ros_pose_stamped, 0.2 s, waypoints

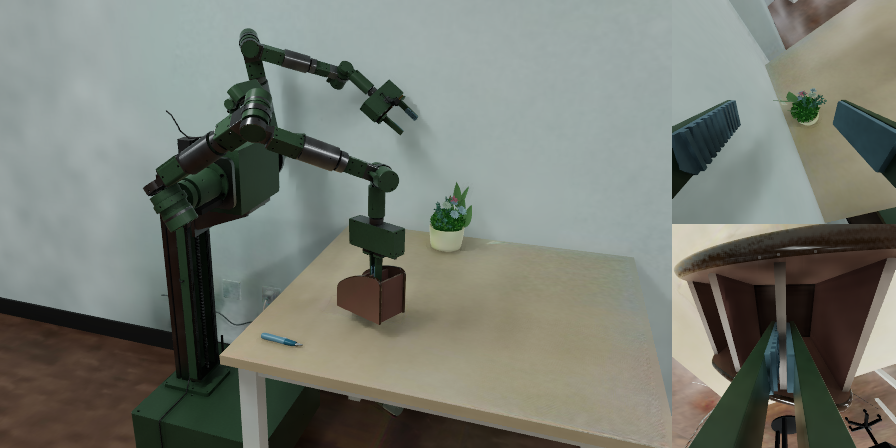R 540 -264 144, 1 -1 -100, 90 -43 2, 6. L 455 370 431, 78 1 -63, -31 -86 -40, 86. Camera 946 -1674 827, -32 88 -34, 94 34 0
right_pose: {position: {x: 0.5404, y: -0.2636, z: 0.1440}, orientation: {x: 0.845, y: 0.535, z: 0.004, w: 0.007}}
right_gripper: {position: 0.0056}
left_pose: {position: {x: 0.4545, y: 0.3704, z: 0.4308}, orientation: {x: -0.870, y: 0.237, z: -0.416, w: 0.119}}
left_gripper: {position: 0.0858}

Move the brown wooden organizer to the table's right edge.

right_pose: {position: {x: 0.5474, y: -0.3268, z: 0.1420}, orientation: {x: 0.920, y: 0.392, z: 0.005, w: 0.004}}
right_gripper: {position: 0.0000}
left_pose: {position: {x: 0.4546, y: 0.3704, z: 0.4306}, orientation: {x: -0.870, y: 0.236, z: -0.416, w: 0.119}}
